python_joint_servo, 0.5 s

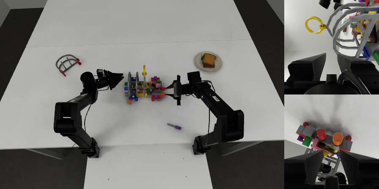R joints 6 85 55 -29 -46 -75, 314 -137 69, 27 77 -58, -94 7 -34, 33. L joints -1 95 45 50 68 -89, 368 124 162, 34 -94 0, 2 0 -100, 26. Camera -170 9 908, 49 0 -87, -3 -100 -2
right.servo_j([0.104, 1.477, 0.954, -0.511, -0.799, -1.301])
right.gripper.move(0.033)
left.servo_j([-0.013, 1.662, 0.783, 0.865, 1.182, -1.556])
left.gripper.move(0.026)

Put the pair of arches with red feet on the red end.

right.servo_j([0.107, 1.485, 1.183, -0.586, -0.816, -1.117])
right.gripper.move(0.029)
left.servo_j([0.039, 1.739, 0.995, 0.589, 1.004, -1.420])
